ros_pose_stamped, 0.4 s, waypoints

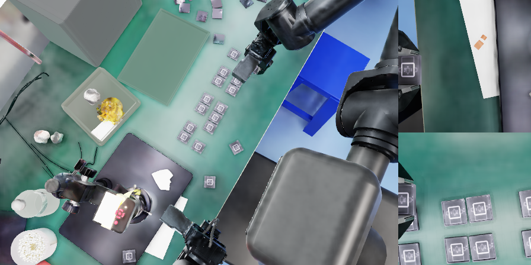R 249 -422 51, 0 0 -100, 98 -18 0, 38. L 148 140 67, -1 1 -100, -14 -99 -1, 38. Camera 225 26 1009, 9 -16 -98, -88 -47 0
right_pose: {position: {x: 0.2491, y: -0.4222, z: 0.0507}, orientation: {x: -0.769, y: -0.640, z: -0.002, w: 0.001}}
right_gripper: {position: 0.0383}
left_pose: {position: {x: 0.1483, y: 0.1396, z: 0.0672}, orientation: {x: -0.998, y: 0.069, z: 0.003, w: 0.005}}
left_gripper: {position: 0.0380}

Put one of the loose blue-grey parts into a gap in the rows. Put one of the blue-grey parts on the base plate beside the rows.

right_pose: {position: {x: 0.2589, y: -0.4161, z: 0.0435}, orientation: {x: -0.746, y: -0.665, z: -0.001, w: -0.002}}
right_gripper: {position: 0.0313}
left_pose: {position: {x: 0.1525, y: 0.0726, z: 0.0675}, orientation: {x: -0.997, y: 0.080, z: -0.002, w: 0.002}}
left_gripper: {position: 0.0309}
